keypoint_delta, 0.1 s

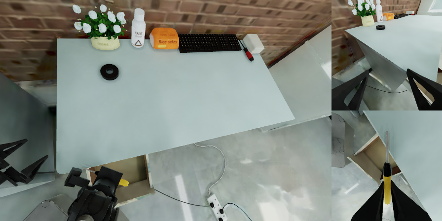R -64 566 -37, 1 98 21, 34 -20 92, 16. L -317 573 50, 53 37 77, 82 1 -57, 89. Camera 604, 21 90 37, 97 -23 0

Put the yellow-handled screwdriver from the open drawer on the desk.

R497468568512500490501509462 L500500500500500500500500500
